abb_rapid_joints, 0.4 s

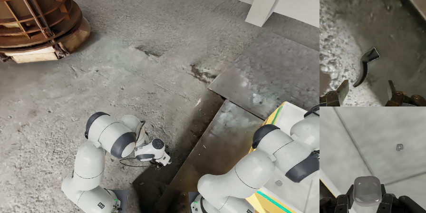R joints -36 23 -32 -89 14 91 -11, 283 -815 409, -8 28 -96, -86 -50 -7, 46. L joints -30 27 -10 -148 38 171 1, 273 11 73, -2 3 -100, -98 -21 1, 70. Camera -111 -2 1353, 57 0 -82, 2 -100 2
T_ROB_R: MoveAbsJ [-36.3,23.1,-31.9,-89.1,13.5,91.2,-11.5], vmax, fine, tool0;
T_ROB_R: g_MoveTo 46.4;
T_ROB_L: MoveAbsJ [-30.2,27.1,-9.9,-147.9,38.1,170.6,0.8], vmax, fine, tool0;
T_ROB_L: g_MoveTo 69.6;

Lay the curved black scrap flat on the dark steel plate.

T_ROB_R: MoveAbsJ [-40.2,29.4,-32.4,-87.3,11.8,98.5,-18.7], vmax, fine, tool0;
T_ROB_R: g_MoveTo 6.1;
T_ROB_L: MoveAbsJ [-36.6,34.6,-2.3,-143.7,41.7,177.0,-2.3], vmax, fine, tool0;
T_ROB_L: g_MoveTo 69.9;
